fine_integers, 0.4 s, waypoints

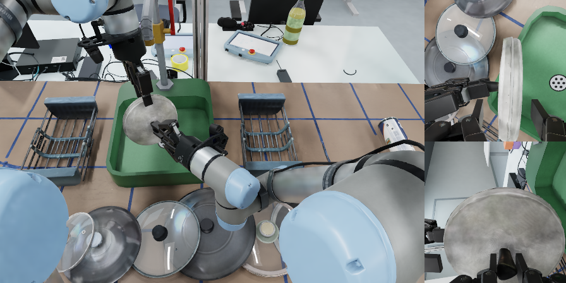R 481 114 296, 71 68 -17, -15 -9 -98, 22. L 526 145 367, -22 -13 -97, 84 49 -26, 52. Camera -11 -5 869, 62 -4 -79, -2 -100 3
48070,11447,29596,-16206,7288,-5579,2228,52589,14479,36719,-14941,-25953,3408,5232

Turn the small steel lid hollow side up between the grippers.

47888,11531,29312,-16231,7286,-5564,29,52026,13941,34768,-14758,-26026,3454,1125
